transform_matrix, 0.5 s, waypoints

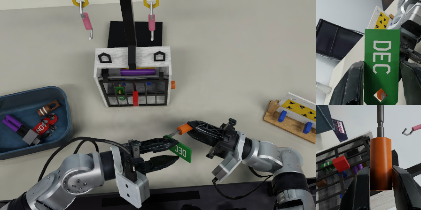R 266 -80 136, 38 90 20, 22 -30 93, 17. L 200 -33 199, 20 -97 -16, -60 1 -80, 29. Camera 64 3 709, 41 -2 -91, -6 -100 0
right matrix: -0.897 0.216 0.385 0.266 0.313 -0.302 0.900 -0.080 0.311 0.928 0.203 0.136; gripper: 0.017
left matrix: -0.775 -0.601 0.197 0.200 -0.253 0.009 -0.967 -0.033 0.580 -0.799 -0.159 0.199; gripper: 0.029

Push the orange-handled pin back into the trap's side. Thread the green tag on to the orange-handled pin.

right matrix: -0.900 0.220 0.377 0.265 0.305 -0.302 0.903 -0.076 0.313 0.928 0.205 0.139; gripper: 0.000
left matrix: -0.774 -0.602 0.197 0.200 -0.253 0.009 -0.968 -0.033 0.580 -0.799 -0.159 0.200; gripper: 0.000
